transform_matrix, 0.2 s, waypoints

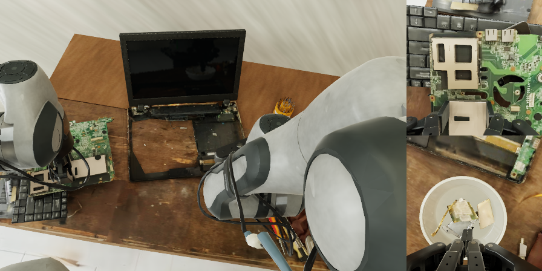R 349 -150 28, -1 1 -100, 52 -85 -1, 4. L 357 297 78, 0 1 -100, 93 36 1, 53. Camera 4 -22 845, 55 0 -83, 11 -99 8
right matrix: 0.853 0.522 -0.008 0.349 0.522 -0.853 0.006 -0.150 -0.004 -0.009 -1.000 0.028; gripper: 0.004
left matrix: -0.358 0.934 0.005 0.357 0.934 0.358 0.011 0.297 0.009 0.008 -1.000 0.078; gripper: 0.053

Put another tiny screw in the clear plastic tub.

right matrix: 0.849 0.528 -0.008 0.349 0.528 -0.849 0.005 -0.150 -0.004 -0.009 -1.000 0.028; gripper: 0.017
left matrix: -0.359 0.933 0.004 0.357 0.933 0.359 0.012 0.297 0.010 0.008 -1.000 0.078; gripper: 0.013
